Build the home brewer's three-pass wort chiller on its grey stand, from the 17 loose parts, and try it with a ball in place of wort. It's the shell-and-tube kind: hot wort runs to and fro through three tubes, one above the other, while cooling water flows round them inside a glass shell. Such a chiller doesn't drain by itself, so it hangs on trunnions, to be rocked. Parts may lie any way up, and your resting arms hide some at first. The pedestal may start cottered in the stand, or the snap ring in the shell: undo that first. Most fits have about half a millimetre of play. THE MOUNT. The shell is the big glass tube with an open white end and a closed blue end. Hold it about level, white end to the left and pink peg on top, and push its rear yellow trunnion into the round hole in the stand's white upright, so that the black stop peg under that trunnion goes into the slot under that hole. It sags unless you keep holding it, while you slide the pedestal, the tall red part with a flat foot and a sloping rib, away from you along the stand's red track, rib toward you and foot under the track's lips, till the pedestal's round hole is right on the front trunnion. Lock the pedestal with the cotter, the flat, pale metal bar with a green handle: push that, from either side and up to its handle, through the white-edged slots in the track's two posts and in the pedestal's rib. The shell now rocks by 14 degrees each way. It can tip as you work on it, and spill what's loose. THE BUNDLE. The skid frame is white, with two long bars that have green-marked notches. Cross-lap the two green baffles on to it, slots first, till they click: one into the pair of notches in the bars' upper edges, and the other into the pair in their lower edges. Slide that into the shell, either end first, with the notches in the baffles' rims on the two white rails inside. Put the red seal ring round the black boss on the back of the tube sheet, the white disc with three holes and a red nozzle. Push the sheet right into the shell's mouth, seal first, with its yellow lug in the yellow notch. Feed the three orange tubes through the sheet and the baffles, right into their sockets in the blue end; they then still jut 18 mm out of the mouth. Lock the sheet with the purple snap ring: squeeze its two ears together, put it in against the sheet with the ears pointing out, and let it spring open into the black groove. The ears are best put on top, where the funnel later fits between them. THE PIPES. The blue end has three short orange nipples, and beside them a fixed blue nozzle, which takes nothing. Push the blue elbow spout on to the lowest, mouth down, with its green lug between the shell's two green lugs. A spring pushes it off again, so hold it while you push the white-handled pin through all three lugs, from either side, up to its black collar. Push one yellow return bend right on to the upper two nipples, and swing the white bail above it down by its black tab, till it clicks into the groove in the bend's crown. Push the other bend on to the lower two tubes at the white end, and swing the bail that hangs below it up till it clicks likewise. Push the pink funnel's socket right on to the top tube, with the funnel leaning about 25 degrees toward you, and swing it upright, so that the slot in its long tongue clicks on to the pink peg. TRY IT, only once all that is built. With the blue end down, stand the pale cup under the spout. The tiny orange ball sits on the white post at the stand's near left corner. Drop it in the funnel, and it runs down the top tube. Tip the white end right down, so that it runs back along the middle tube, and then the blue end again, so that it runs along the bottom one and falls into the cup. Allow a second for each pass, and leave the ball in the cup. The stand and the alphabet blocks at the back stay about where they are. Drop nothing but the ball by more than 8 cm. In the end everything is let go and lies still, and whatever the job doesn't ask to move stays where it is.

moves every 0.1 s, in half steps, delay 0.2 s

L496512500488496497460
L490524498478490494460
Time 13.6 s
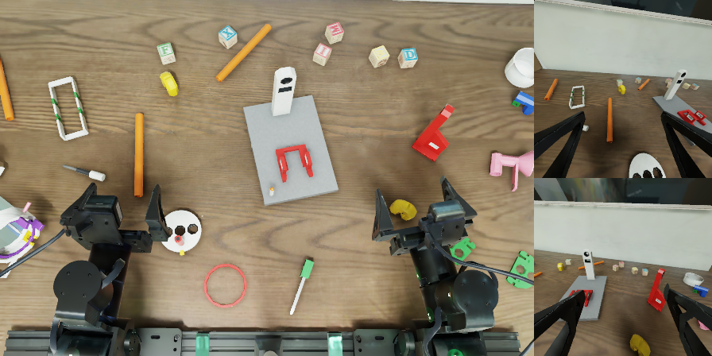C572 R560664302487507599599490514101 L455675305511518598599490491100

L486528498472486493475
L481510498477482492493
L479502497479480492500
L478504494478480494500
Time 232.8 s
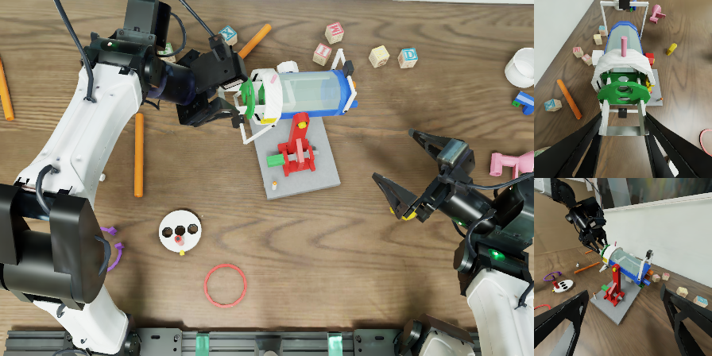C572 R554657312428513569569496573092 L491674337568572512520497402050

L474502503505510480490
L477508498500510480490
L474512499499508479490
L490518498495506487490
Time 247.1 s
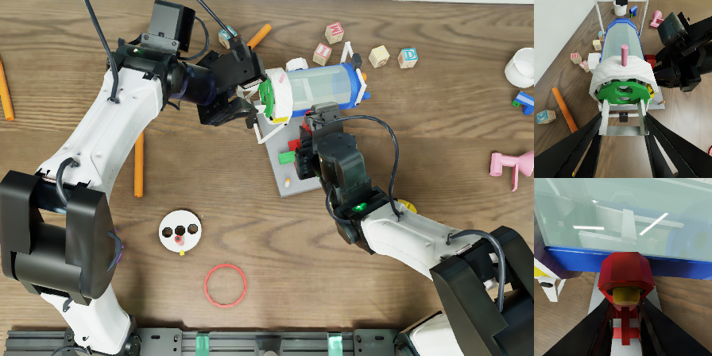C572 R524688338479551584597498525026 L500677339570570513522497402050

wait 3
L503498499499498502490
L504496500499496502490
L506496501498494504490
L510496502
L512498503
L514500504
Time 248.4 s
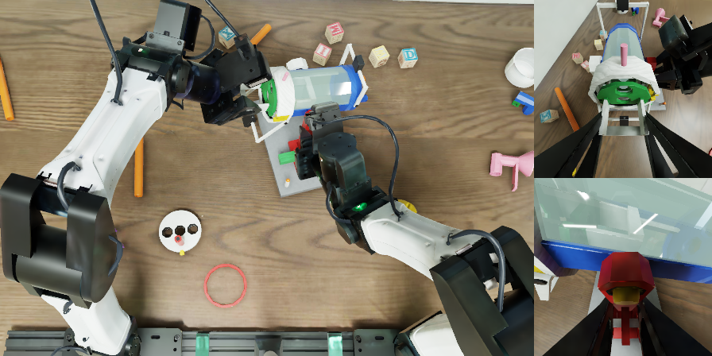C572 R524688338479551584597498525027 L502676339567572515523499403050

L508504502
L508504502
L508504502
L507504503
L507504503
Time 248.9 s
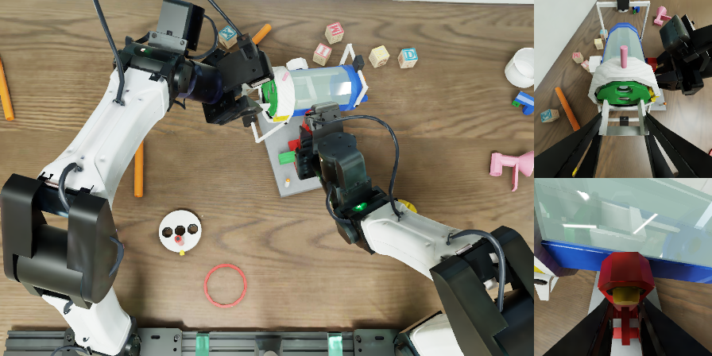C572 R524688338479551584597498525027 L502676339567573515524499403050

L505504503
L505504503
L504504502
L504502502
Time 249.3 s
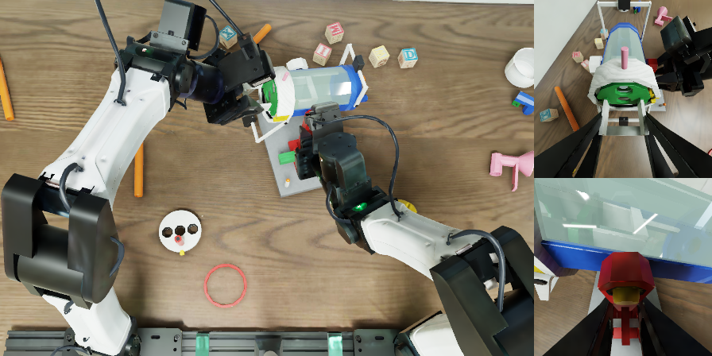C572 R524688338479551584597498526027 L502676339567573515525498403050

hold
hold
hold
hold
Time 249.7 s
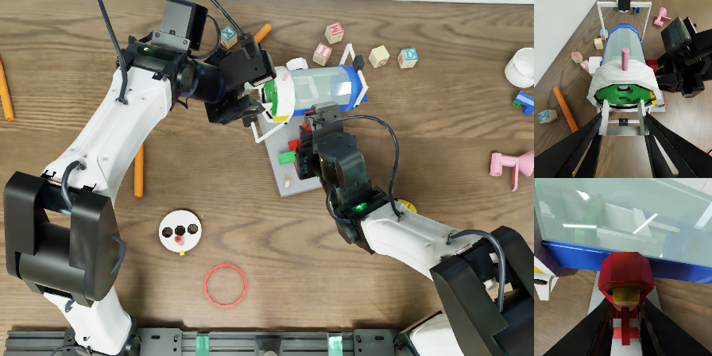C572 R524688338479551584597498526027 L503676340567573515524497403050

hold
L504502502
L508502502
L512504503
L514504504
L514504504
L512504503
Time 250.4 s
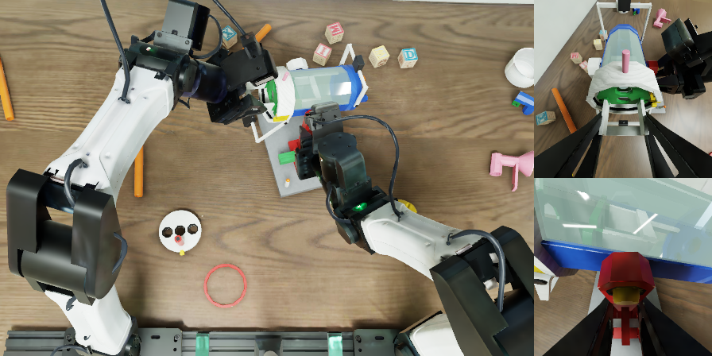C572 R524688338479551584597498526027 L504676340568572514524496403050

L512504503
L512504503
L514504504
L514504504
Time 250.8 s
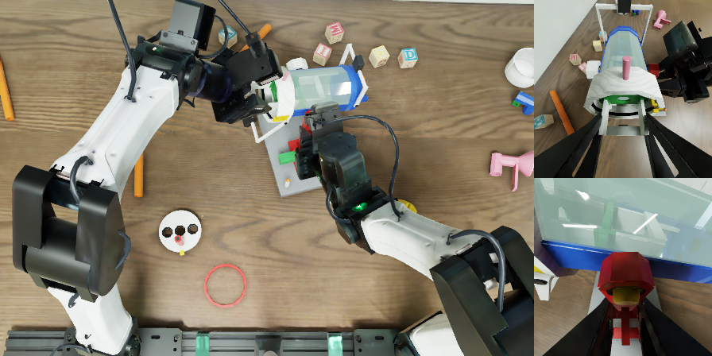C572 R524688338479551584597498526027 L506677340568572514524496403050

L514504504
L514504504
L514504504
L514504504
L514504504
L514504504
L514504504
L514504504
L514504504
L514504504
L514504504
L514504504
L514504504
L502492501507500503490
L492480498509502504490
L490480498509502504490
L489480499509502504490
L490480498509502504490
L488478497509502504490
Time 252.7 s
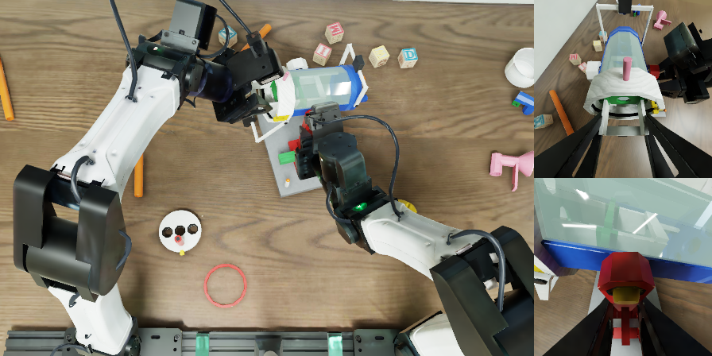C572 R524688338479551584597498526027 L506677340568572514525496403050

L499488488505502503490
L509496480503502504490
L508496479
L505496480
L504500486
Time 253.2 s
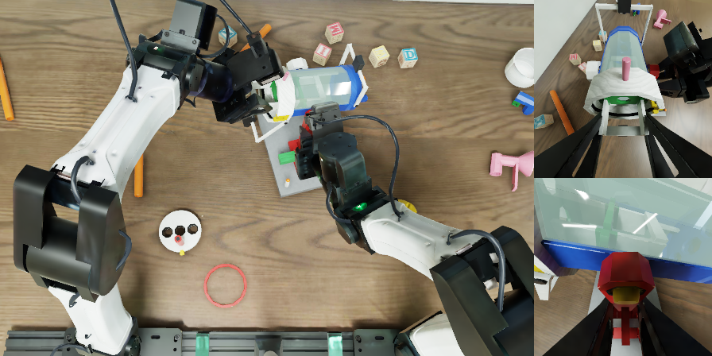C572 R524688338479551584597498526027 L506677340568572514524496403050

L505502494
L503502493
L503502495
L501502494
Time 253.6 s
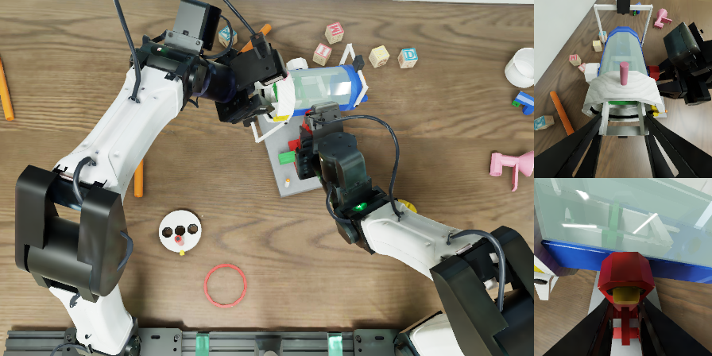C572 R524688338479551584597498526027 L507677341567573515524497403050

L501502494
L501502494
L501502494
L501502494
L501502494
L501502494
L499502493
L499500493
L499500493
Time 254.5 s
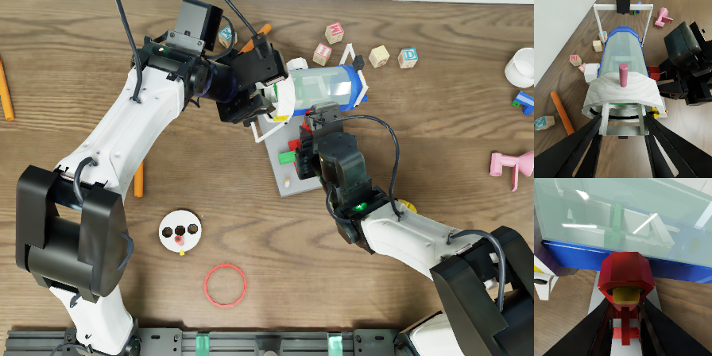C572 R524688338479551584597498526027 L507677341567573515524498403050

L499500493
L505508498495502496490
L510518502495504491490
L515506510498504490490
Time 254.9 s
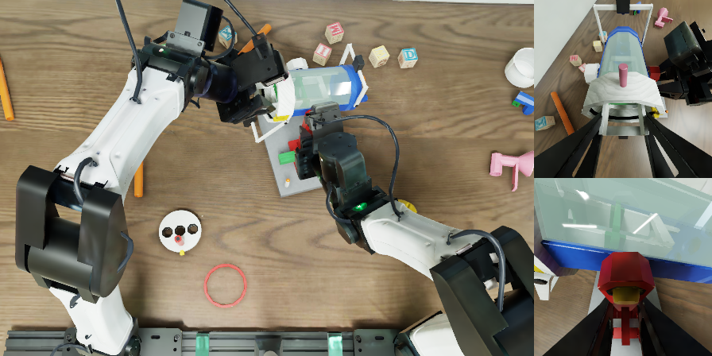C572 R524688338479551584597498526027 L507677341567573515524498403050

L517494515500504491490
L517494515500502491490
L519496516500502491490
L510498507497500496490
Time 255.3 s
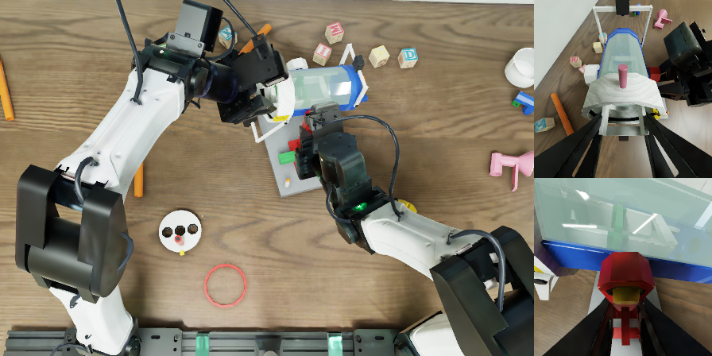C572 R524688338479551584597498526027 L508677341568572515524499403050

L498500499496498500490
hold
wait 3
L499498502502502501514
L501498507509506500508
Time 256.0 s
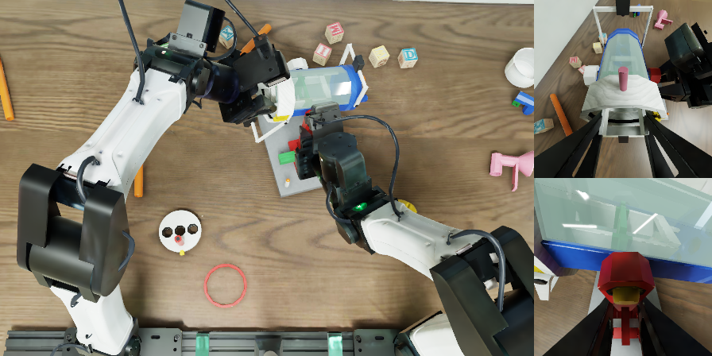C572 R524688338479551584597498526027 L508678341568572515524498403050

L501496507509506500507
L502496510509504500500
L499494506505500498500
L496494505501498498500
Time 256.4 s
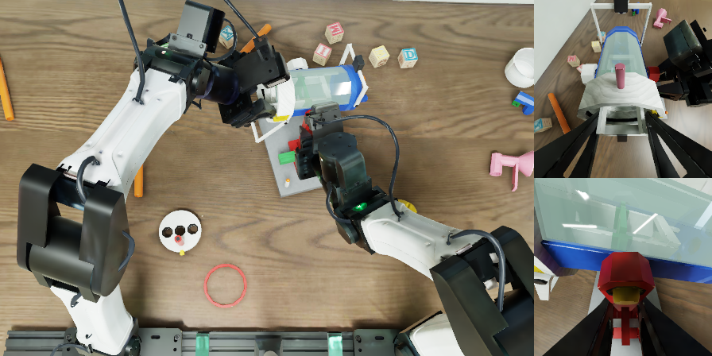C572 R524688338479551584597498526027 L508678340568572514523498403058

L491492505
L489488504
L492486503
L494484504
L494484504
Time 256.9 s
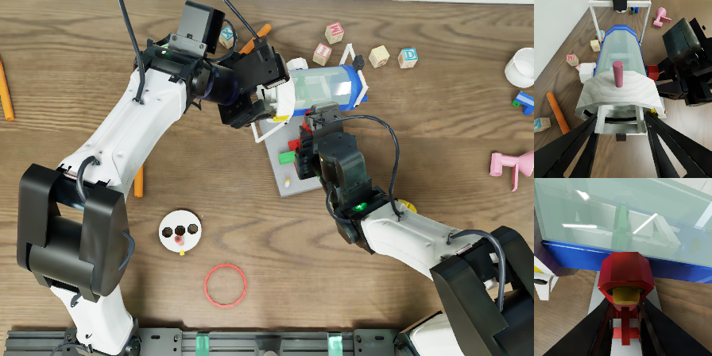C572 R524688338479551584597498526027 L508678340568572514523497403058

L494484504
L493484506
L494484504
L496484505
L497484505
L498488504
L498492504
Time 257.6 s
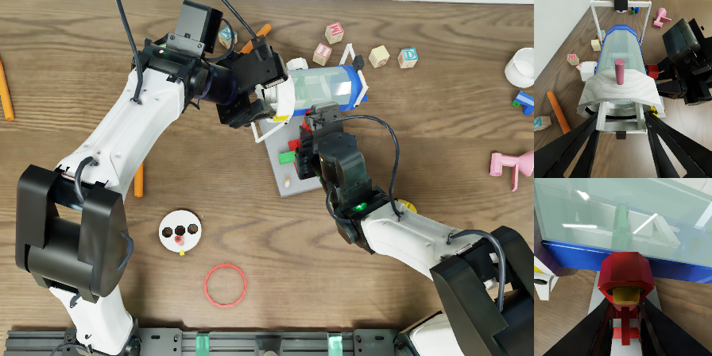C572 R524688338479551584597498526027 L507677340568572514524497403058

L501494503
L501496503
L501498503
L501496503
